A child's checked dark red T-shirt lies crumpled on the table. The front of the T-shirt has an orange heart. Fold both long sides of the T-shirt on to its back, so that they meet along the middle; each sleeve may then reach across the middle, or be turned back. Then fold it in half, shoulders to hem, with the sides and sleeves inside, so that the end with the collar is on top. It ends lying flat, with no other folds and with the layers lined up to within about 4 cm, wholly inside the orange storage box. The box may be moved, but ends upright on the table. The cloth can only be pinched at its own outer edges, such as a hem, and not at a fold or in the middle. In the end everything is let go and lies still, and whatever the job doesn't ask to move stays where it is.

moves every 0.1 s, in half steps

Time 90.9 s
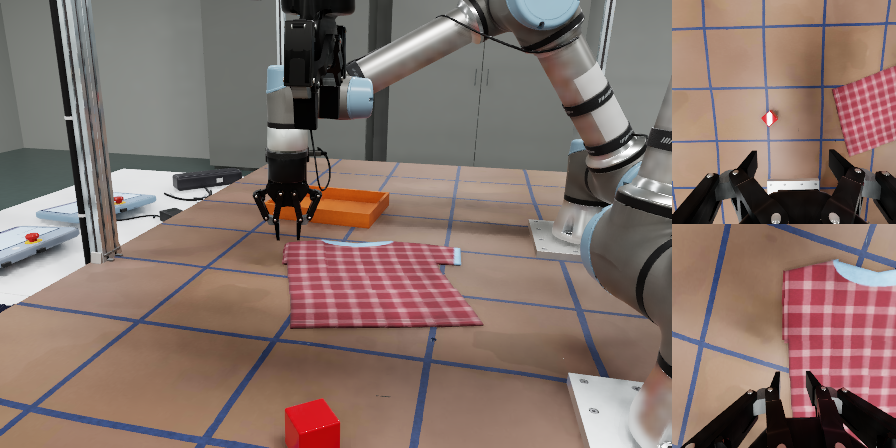C518 R478592511500600501600500507035 L496523399500600500525500597089

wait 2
R502522499
R502544499
R503570500
R504592499
R503586500499498498500
R503578500
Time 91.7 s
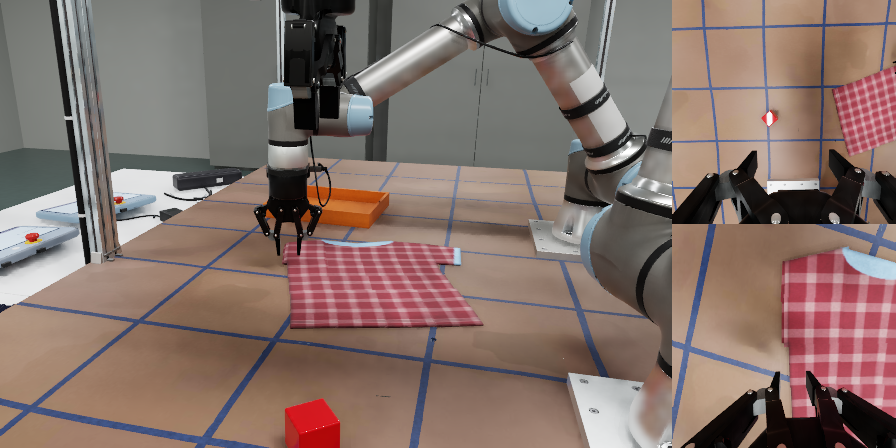C518 R478601511500600501600500506035 L496523399500600500525500597089

R502562499
R502550499
R502536499
R502524499
R500514500500500500465
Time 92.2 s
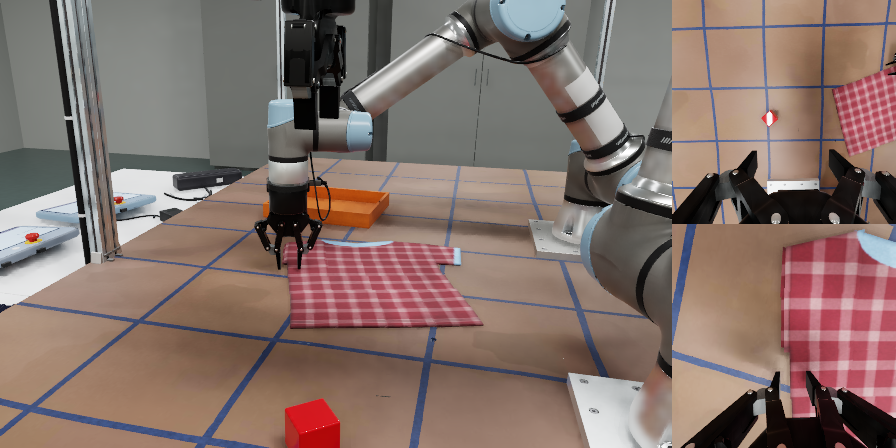C518 R478608511500600500600500507035 L496523399500600500525500597089

R500508500500500500465
R500506500500500500465
R501504502
R503504500500500500478
R503502500499500498488
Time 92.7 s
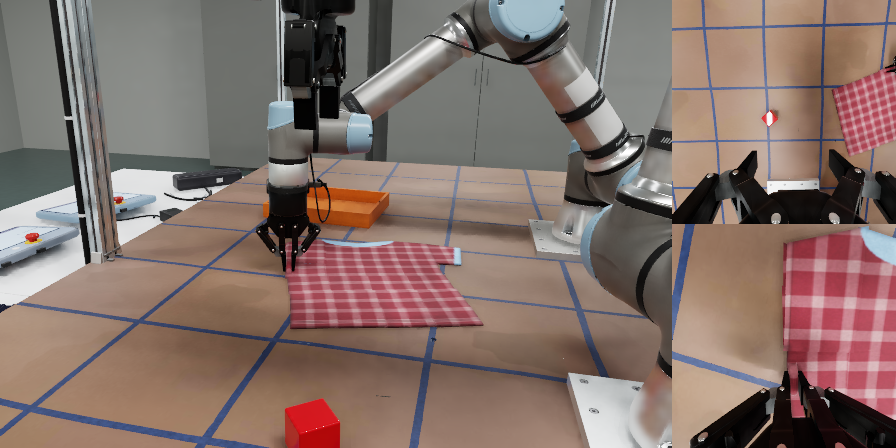C518 R478609511500600500600500507012 L496523399500600500525500597089

R503502500499500498488
R503502500499500498488
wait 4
R504478499
R507454500
R516430501500500510490
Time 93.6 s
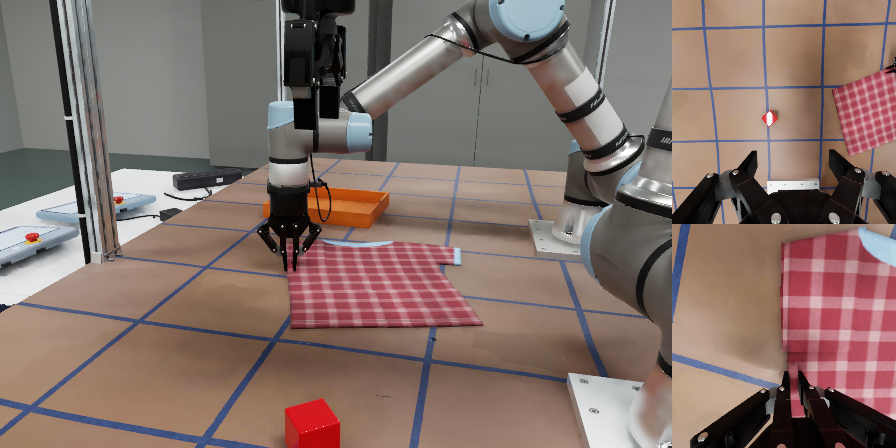C518 R479608511501600500600499507012 L496523399500600500525500597089

R520406500500500520490
R534396503500500530490
R546396502498500538490
R561404503498500541490
R574414503497500544490
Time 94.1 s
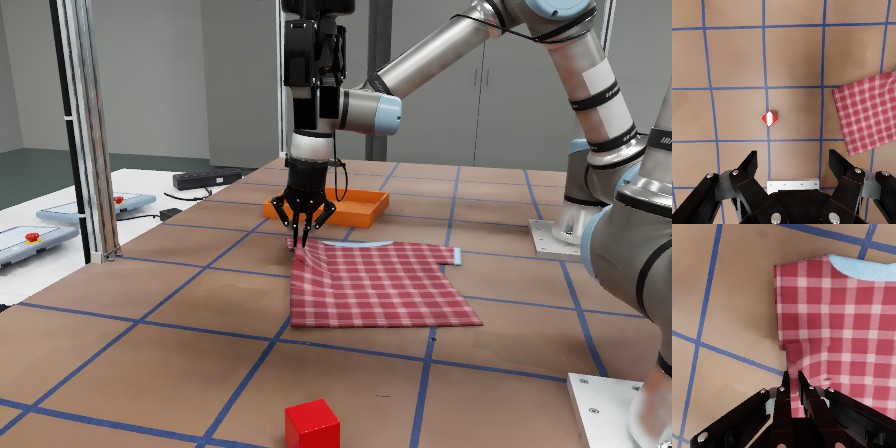C518 R484594512486599499599514507012 L496523399500600500525500597089

R585430505497500544490
R595446505497500544490
R601468506497500544490
R606484507496500542490
R604506506496500542490
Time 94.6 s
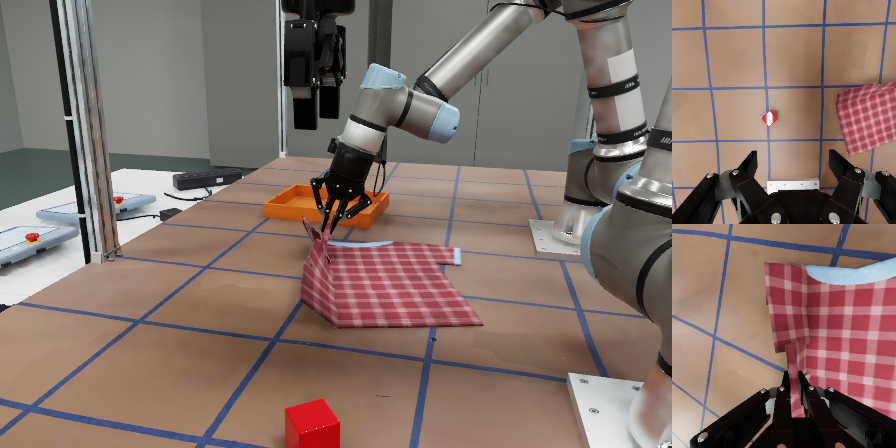C518 R498588513464593498593536506012 L496523399500600500525500597089

R602522505496500542490
R594542506497500544490
R585556505497500544490
R571566505496500542490
R560574504498500541490
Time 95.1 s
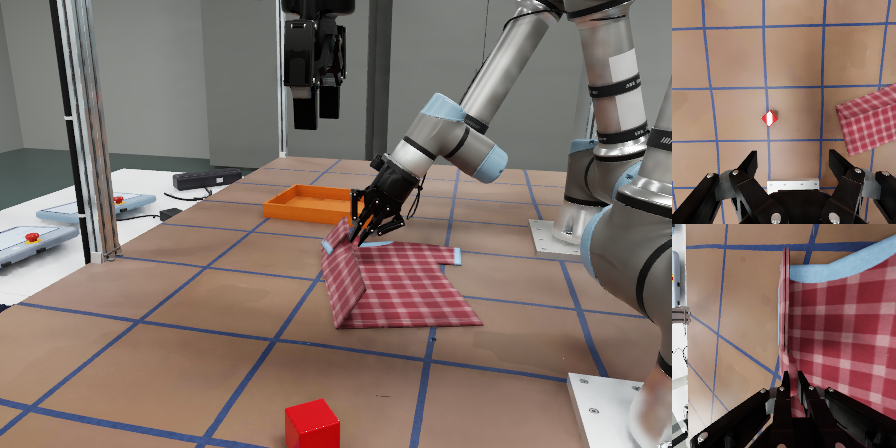C518 R510594513447584496584554506012 L496523399500600500525500597089

R541556502498500531490
R526536501500500520490
R518522501500500510517
R508510501501500504517
R504504499500500503517
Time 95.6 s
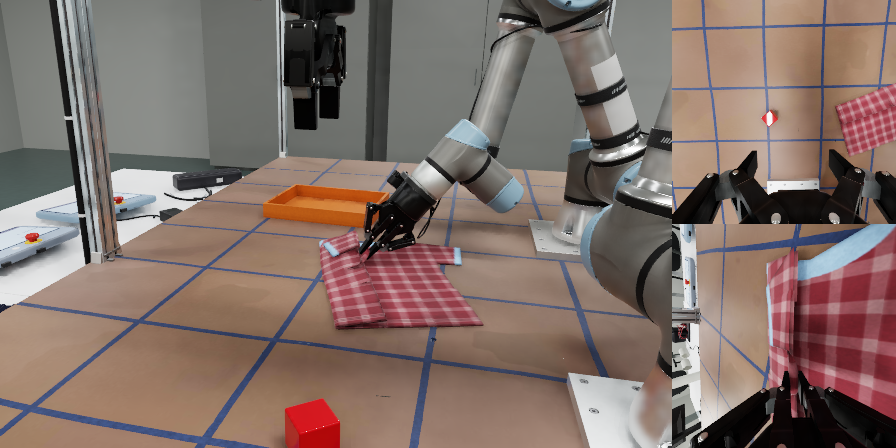C518 R515601514436577496577564505015 L496523399500600500525500597089

R502502499500500500517
R500498500500500500511
hold
hold
hold
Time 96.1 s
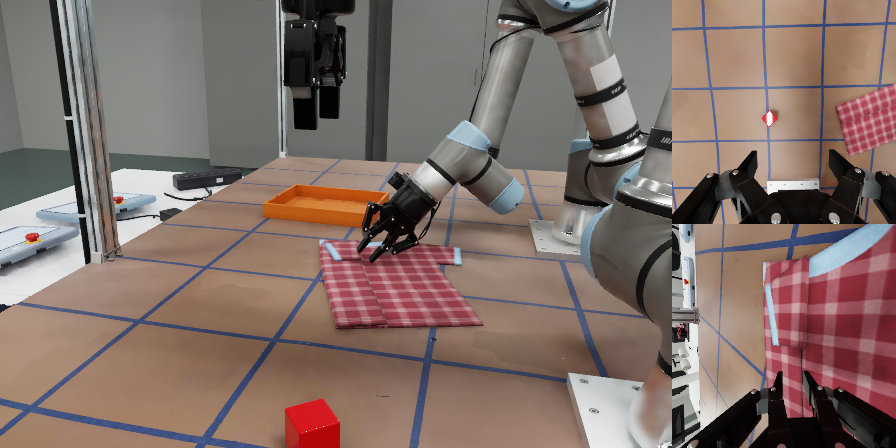C518 R516602514436577496577564505029 L496523399500600500525500597089

R497496500
hold
hold
hold
hold
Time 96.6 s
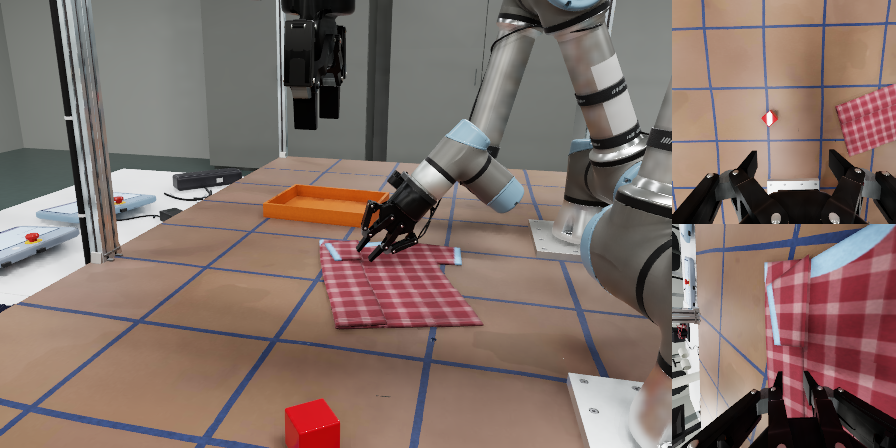C518 R515601514436577496577564505029 L496523399500600500525500597089

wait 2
R516478501
R528452502
R565426505500500490506
R594408506501500482506
R632428508503500456506
R660452510505500435506
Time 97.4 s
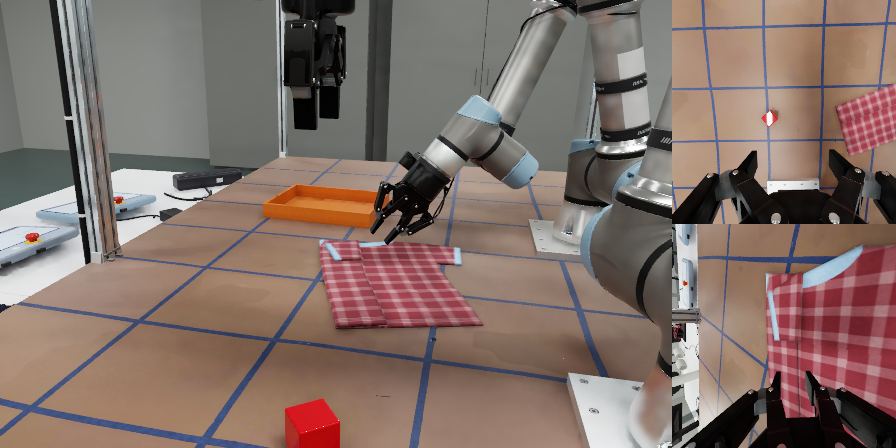C518 R523592514440580496580560505033 L496523399500600500525500597089

R681486512507500414500
R694510512507500401500
R679518511507500404500
R666522511506500409500
R622514508503500433500
